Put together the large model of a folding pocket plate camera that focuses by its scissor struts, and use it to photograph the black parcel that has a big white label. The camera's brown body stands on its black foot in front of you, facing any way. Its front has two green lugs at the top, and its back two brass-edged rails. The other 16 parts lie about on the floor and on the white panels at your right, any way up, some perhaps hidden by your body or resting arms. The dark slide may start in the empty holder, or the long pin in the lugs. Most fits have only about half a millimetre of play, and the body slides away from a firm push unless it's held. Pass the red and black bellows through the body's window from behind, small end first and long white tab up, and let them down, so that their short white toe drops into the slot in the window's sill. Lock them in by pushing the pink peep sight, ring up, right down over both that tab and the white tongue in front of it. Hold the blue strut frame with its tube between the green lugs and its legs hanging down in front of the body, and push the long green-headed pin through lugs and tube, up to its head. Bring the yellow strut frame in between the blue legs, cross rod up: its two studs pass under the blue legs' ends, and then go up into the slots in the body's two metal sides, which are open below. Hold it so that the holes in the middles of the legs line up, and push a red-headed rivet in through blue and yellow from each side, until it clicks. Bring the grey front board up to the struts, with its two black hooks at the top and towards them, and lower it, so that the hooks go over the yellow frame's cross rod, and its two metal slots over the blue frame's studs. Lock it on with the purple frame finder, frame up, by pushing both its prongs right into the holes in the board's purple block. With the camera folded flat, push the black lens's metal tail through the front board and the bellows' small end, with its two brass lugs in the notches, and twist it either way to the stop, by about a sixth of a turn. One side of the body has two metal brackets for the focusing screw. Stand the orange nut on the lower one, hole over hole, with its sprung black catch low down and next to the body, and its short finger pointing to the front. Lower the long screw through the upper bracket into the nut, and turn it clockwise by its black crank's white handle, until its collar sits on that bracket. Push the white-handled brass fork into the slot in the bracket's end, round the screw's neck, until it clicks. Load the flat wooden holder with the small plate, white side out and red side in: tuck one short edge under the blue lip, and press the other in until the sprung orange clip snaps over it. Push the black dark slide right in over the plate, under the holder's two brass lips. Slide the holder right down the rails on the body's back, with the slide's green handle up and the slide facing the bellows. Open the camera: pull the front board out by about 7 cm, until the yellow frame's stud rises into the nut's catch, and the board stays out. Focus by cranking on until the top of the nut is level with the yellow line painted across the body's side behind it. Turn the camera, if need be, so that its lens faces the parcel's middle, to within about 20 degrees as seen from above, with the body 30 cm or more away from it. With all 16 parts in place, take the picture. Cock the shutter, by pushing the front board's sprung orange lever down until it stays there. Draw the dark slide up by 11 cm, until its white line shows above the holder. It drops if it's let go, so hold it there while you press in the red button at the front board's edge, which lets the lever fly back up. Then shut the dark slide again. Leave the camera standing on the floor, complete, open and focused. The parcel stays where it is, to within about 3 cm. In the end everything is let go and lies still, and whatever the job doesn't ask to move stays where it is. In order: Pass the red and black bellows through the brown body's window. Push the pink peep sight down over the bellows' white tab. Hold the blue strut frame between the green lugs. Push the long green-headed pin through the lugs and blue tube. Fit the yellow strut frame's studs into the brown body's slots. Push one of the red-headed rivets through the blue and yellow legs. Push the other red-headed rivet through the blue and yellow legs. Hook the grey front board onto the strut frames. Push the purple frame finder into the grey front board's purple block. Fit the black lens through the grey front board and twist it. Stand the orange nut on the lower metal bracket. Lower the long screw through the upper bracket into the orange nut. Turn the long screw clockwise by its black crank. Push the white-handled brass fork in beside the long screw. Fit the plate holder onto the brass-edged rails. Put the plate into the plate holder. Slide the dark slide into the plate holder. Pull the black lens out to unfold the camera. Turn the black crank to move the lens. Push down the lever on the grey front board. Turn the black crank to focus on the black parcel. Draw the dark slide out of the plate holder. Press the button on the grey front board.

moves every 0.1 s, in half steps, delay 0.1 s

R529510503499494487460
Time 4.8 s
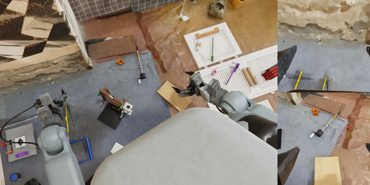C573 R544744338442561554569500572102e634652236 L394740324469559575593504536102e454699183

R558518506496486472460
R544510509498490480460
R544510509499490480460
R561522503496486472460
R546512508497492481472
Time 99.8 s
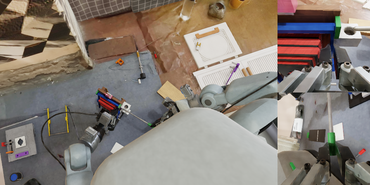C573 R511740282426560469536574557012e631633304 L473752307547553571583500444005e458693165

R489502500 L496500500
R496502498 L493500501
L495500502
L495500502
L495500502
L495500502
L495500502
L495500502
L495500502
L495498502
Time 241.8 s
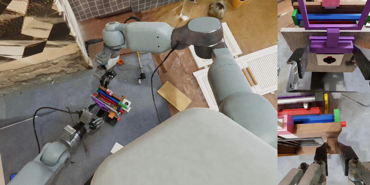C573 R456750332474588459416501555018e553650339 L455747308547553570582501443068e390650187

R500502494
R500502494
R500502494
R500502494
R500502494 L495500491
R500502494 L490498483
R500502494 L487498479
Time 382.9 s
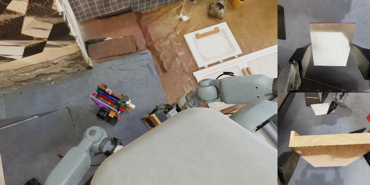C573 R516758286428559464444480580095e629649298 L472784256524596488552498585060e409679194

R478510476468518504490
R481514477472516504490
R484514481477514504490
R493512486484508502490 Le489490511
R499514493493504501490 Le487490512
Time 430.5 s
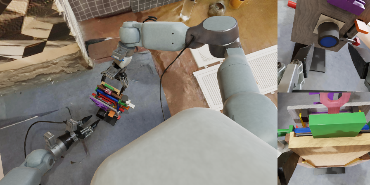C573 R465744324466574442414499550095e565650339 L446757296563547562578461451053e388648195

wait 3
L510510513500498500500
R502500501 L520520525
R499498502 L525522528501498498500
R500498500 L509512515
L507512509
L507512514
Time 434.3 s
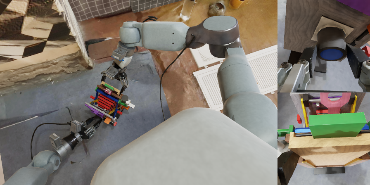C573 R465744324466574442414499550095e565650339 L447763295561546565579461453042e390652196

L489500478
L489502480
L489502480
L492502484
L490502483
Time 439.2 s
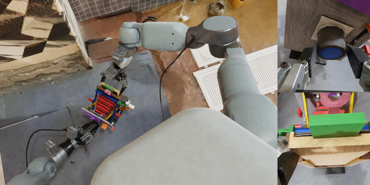C573 R465744323466574442413499550095e565650339 L445763289561546564579461452052e389650192

R500502504 L501498503
R500500504 L503498503
R500500504 L501498503
R500500504 L501498503
R500502504 L494492493
R500502504 L486486486
R501500503 L482482480
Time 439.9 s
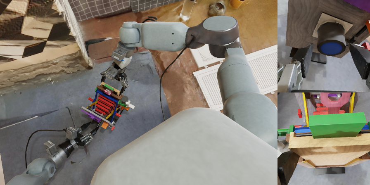C573 R465744323466574442413499550095e565650339 L443762287561546564579461453056e389649191

L485482483
L487484488
L490488492
L492488493
L492488493
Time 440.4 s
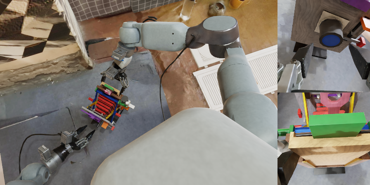C573 R465744323466574442414499550095e565650339 L440760283561546564579461453056e388645188

L492488493
L493488495
L497490497
L499494502
L501496503
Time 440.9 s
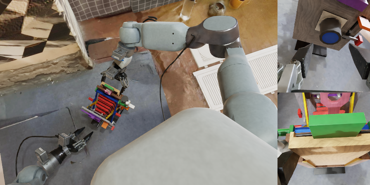C573 R465744323466574442414499550095e565650339 L438758281561546564579461453056e388644186

L501496503
L501496503
L501496503
L501496503
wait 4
L509490489508514507468
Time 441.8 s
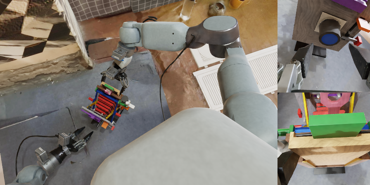C573 R465744323466574442414499550095e565650339 L438758282561546564579461452056e388643186

L520480478514526512468
L521474476516528513477
L523474475518528514494
L523474475518528514500
L523474475516530513500
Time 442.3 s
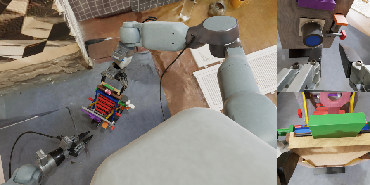C573 R465744323466574442414499550095e565650339 L444752275571546554567480429025e387640184

L522472477518530514500
L524472478518528514500e502490479
L524472478518528514500e503492477
L524472478518528514500
L525472476518530514500
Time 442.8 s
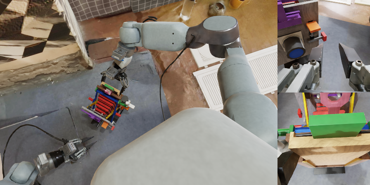C573 R465744323466574442414499550095e565650339 L449746268578548540546500411025e387637181

L524470478518530514500
L525470482519528512500
L525470480519528512500
L524470479518530514500
L525470482518530514500
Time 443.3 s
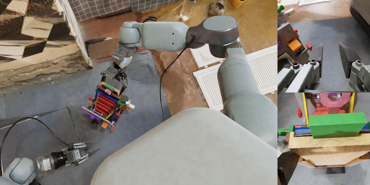C573 R465744323466574442414499550095e565650339 L455740261580553526519519404025e387633178

L527470483518528514500e505492483
L525472482518528514500e506494481
L526472485518528514500
L527474487518528514500
L525474491518528514500
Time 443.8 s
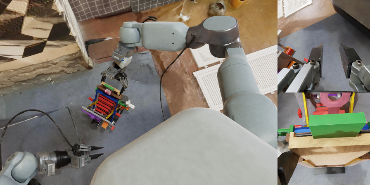C573 R465744323466574442414499550095e565650339 L461734256578561515490535407025e388630175

L522474494518526514500
L522476498518526514500
L522476498518526514500
L521478502519526516500
L522478505519524516500
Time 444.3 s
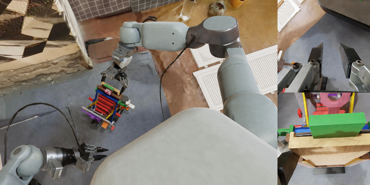C573 R465744323466574442414499550095e565650339 L465729255571570507463545419025e388629175

L522478509519526516500
L521478511521526517500
L522478520523526518500
L524480521522528520500
L524480527524528521500
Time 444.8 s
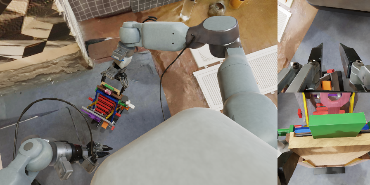C573 R465744323466574442414499550095e565650339 L469725258559581506438549439025e387630178

L525480530524526521500
L522482535522524520500
L522482537523524518500
L517486544524522521500
L518488546524522521500
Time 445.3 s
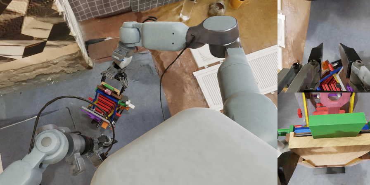C573 R465744323466574442414499550095e565650339 L473722267543589512418545464025e385634188

L521486550524522521500
L518488551524522521500
L518488551525522519500
L516490552524520521500
L516490550524520521500
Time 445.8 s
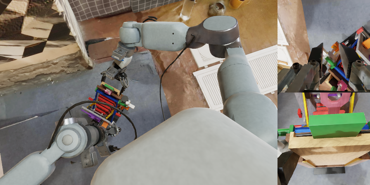C573 R465744323466574442414499550095e565650339 L476719280528593525406532490025e385640203

L521490550522522520500
L517492548522520520500
L516492550524520521500
L516494541520520519500
L516494535515516515500e508496555
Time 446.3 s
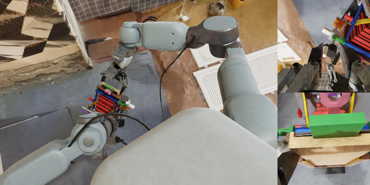C573 R465744323466574442414499550095e565650339 L480717294517590540402513513025e387644217

L511494531514512512500e504488547
L503498519508508507500
L504500512506506507500
L504498517508506507500
L507498516506506507500e503486529
